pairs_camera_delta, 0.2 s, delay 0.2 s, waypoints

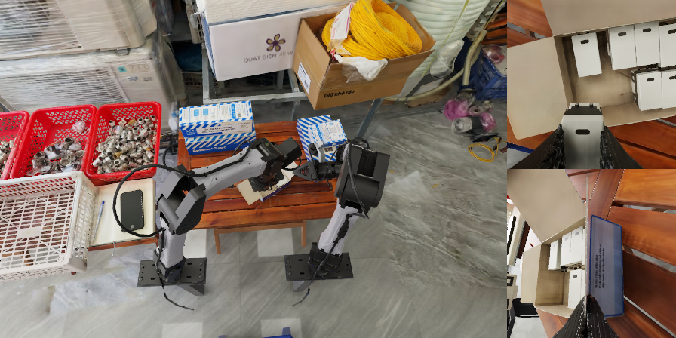R 150 11 1037, -85 6 52, 52 6 85, 1. L 31 44 972, -5 28 96, 90 -40 16, 22. Camera 983, -1 -48 -88

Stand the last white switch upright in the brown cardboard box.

R: position x=+1 y=+1 z=+0 rotation rx=-0.2 ry=-0.1 rz=+0.0 grip=-1 | L: position x=+8 y=-9 z=+5 rotation rx=+0.1 ry=-4.4 rz=-3.8 grip=-8
